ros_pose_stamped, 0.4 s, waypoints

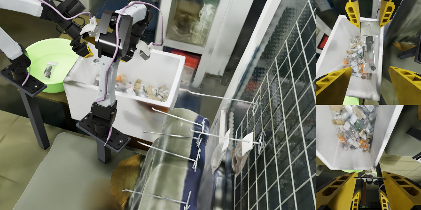R 296 -96 470, -16 27 -95, -89 -45 2, 54. L 236 24 477, 30 -63 -71, -89 -46 4, 77. Camera -490 -666 1300, 59 28 -76, 54 -83 12
right_pose: {position: {x: 0.2955, y: -0.0960, z: 0.4703}, orientation: {x: -0.839, y: 0.520, z: 0.143, w: 0.074}}
right_gripper: {position: 0.0544}
left_pose: {position: {x: 0.2362, y: 0.0236, z: 0.4773}, orientation: {x: 0.795, y: -0.473, z: 0.314, w: 0.213}}
left_gripper: {position: 0.0773}

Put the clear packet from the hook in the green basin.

right_pose: {position: {x: 0.2940, y: -0.0878, z: 0.4872}, orientation: {x: -0.838, y: 0.519, z: 0.144, w: 0.088}}
right_gripper: {position: 0.0488}
left_pose: {position: {x: 0.2410, y: 0.0139, z: 0.4948}, orientation: {x: 0.785, y: -0.473, z: 0.338, w: 0.213}}
left_gripper: {position: 0.0778}
